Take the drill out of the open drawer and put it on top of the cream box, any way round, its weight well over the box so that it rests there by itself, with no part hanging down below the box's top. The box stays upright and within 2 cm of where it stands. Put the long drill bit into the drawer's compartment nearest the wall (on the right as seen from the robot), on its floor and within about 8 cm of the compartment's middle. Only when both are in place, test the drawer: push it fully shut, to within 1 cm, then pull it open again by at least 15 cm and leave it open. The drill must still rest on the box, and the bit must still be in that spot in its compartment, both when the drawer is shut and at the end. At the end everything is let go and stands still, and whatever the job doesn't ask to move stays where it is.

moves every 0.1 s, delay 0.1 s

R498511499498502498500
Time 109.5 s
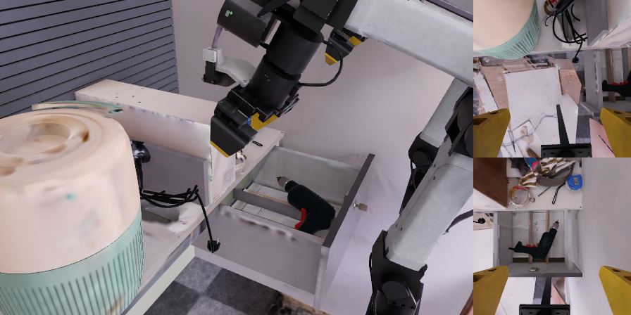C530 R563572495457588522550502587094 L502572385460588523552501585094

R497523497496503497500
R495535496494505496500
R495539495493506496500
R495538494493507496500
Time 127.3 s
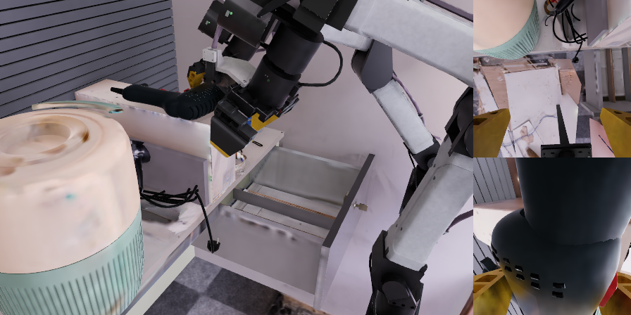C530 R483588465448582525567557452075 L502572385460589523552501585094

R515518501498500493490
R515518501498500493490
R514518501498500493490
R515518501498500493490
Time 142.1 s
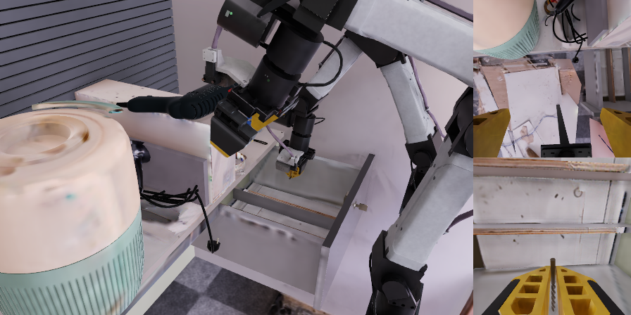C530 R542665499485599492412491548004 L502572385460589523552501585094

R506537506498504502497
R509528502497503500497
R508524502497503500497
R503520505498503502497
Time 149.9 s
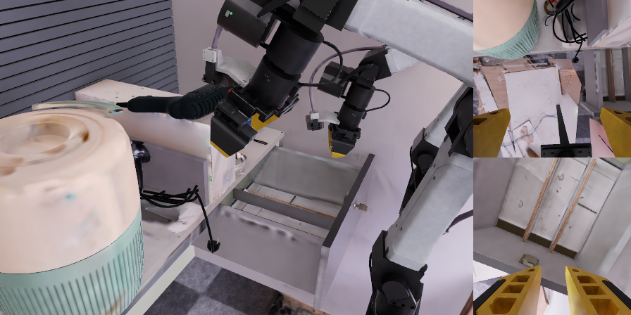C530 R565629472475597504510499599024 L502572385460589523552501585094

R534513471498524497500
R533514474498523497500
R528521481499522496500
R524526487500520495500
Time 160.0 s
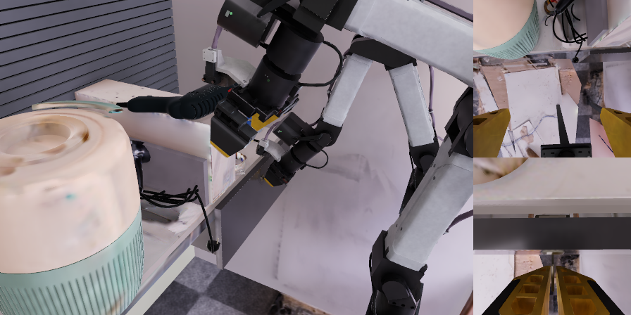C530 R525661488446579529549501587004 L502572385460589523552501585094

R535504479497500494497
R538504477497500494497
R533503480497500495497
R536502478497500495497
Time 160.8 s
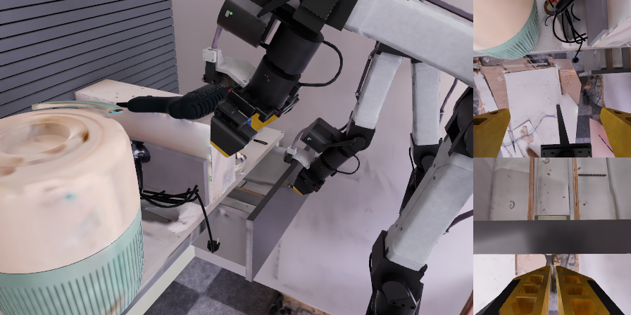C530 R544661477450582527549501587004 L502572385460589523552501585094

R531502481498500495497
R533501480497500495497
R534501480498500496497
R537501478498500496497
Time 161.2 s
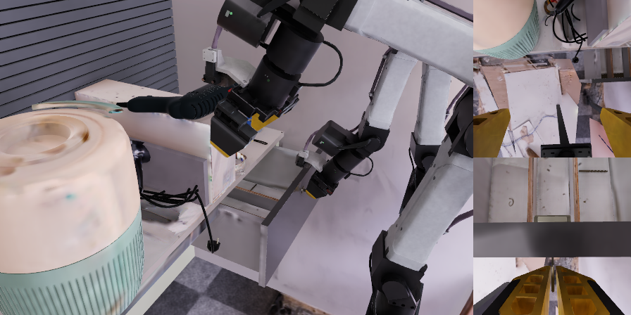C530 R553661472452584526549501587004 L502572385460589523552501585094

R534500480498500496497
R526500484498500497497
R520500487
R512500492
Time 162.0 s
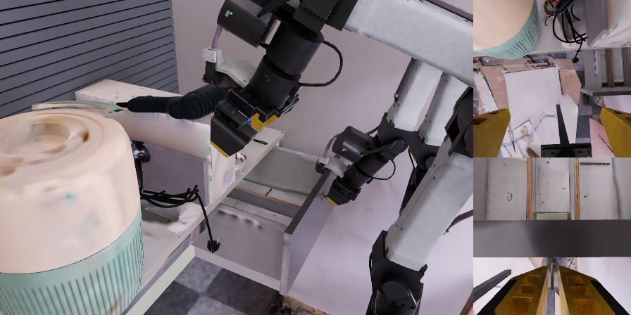C530 R565662466457587524549501587014 L502572385460589523552501585094

R498498499
R499499499
hold
R500489499
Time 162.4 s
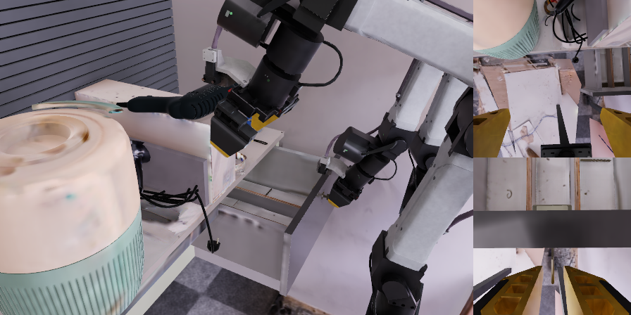C530 R566662465457587523549501587020 L502572385460589523552501585094

R500478499
R493457500501500504511
R486442500501500506511
R482435501501501508511
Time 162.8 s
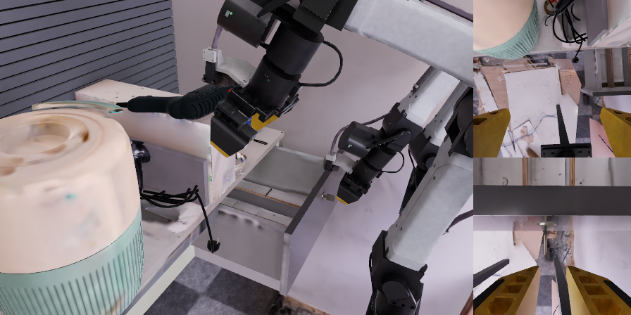C530 R571656464463590522549498587029 L502572385460589523552501585094

R482435501501501508507
R485448501501501507506
R487459502501500506500
R490475502501500504500
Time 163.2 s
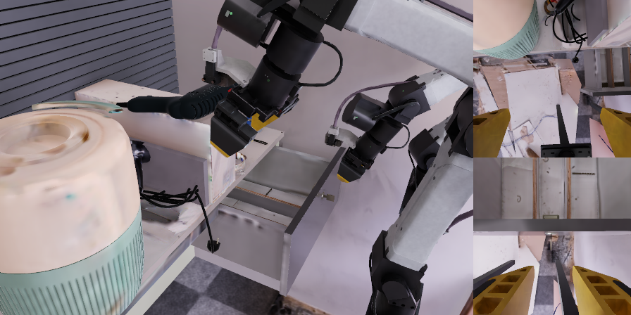C530 R569639464460589523549500587039 L502572385460589523552501585094

R491484502501500504500
R492489502501500503500
R493490502
R493490502
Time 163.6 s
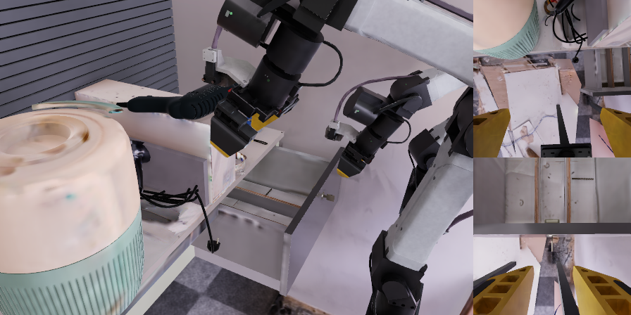C530 R569636464459588523549500587040 L502572385460589523552501585094

R492490502
R494492502
R496496501
R498498501
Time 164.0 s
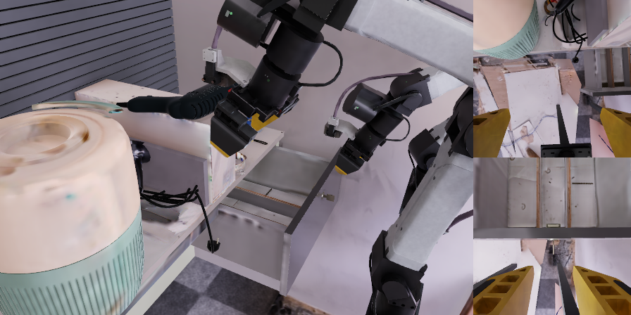C530 R567634464457587523549501587040 L502572385460589523552501585094

hold
hold
hold
hold
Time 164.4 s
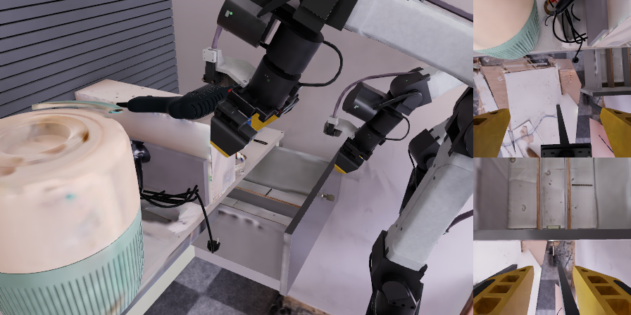C530 R567633464456587524549501587040 L502572385460589523552501585094

hold
hold
hold
hold
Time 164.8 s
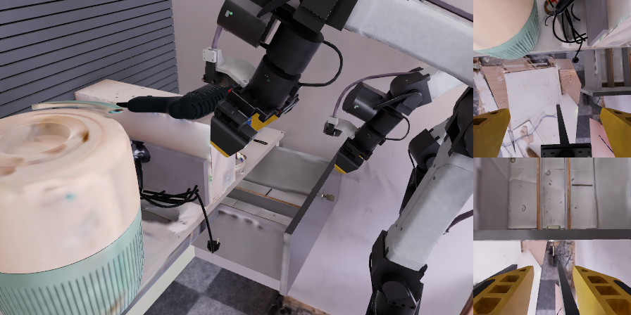C530 R567633464456587524549501587040 L502572385460589523552501585094

hold
hold
hold
hold
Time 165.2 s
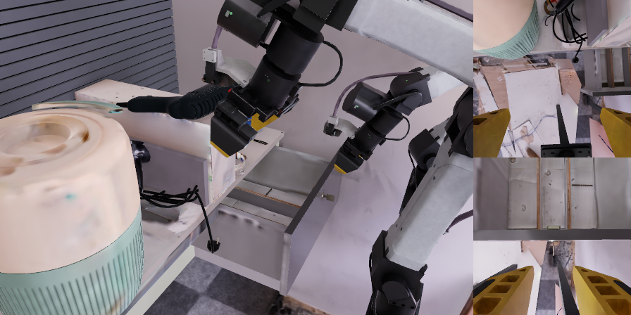C530 R567633464456587524549501587040 L502572385460589523552501585094

hold
hold
hold
hold
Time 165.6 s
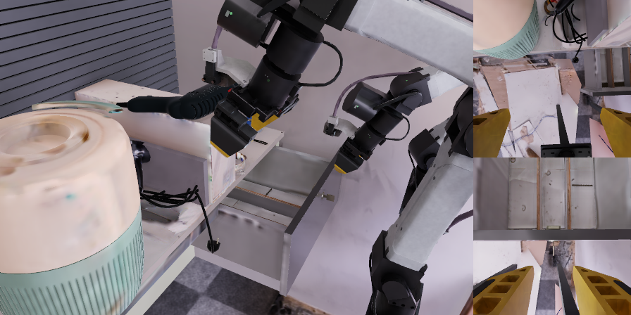C530 R567633464456587524549501587040 L502572385460589523552501585094

done
